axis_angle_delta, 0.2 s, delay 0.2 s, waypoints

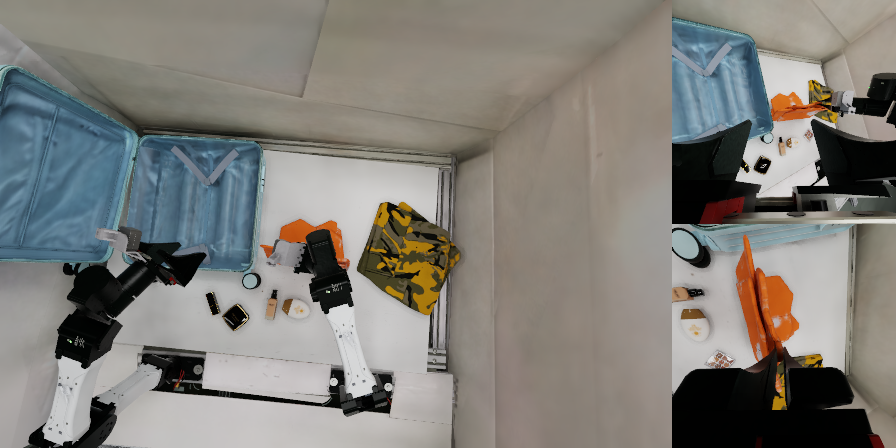R 397 -130 217, 35 46 -82, 94 -20 29, 9. L 360 162 370, 79 -44 -42, -22 -85 47, 95. Camera 321 -192 1170, 16 1 -99, 9 -100 1

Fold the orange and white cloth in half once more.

right position: 6.8 -1.3 -0.5; rotation: -0.03 -0.87 0.49 4.3; gripper: 0.0
left position: 0.0 0.0 0.0
